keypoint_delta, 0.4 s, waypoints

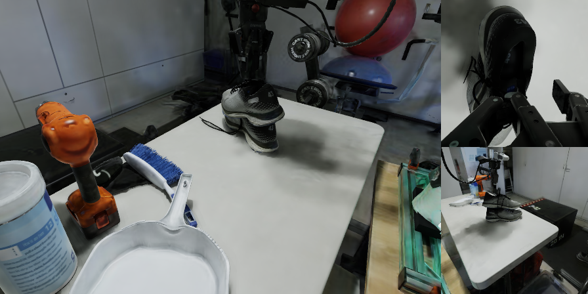R 88 204 728, 2 99 -14, -81 -7 -58, 38. Camera 451, 2 54 84, 100 -3 0

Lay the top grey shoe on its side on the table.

R504585487505501502497500498
